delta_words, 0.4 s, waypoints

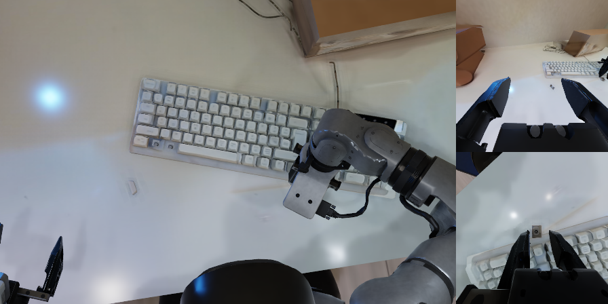R 122 920 96, -15 94 -30, -89 0 45, 31. L -269 777 11, 21 26 94, 98 -3 -21, 80. Camera 945, 0 99 16, 100 0 0

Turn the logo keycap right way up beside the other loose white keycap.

R right 2 down 13 near 3 tipnear 1
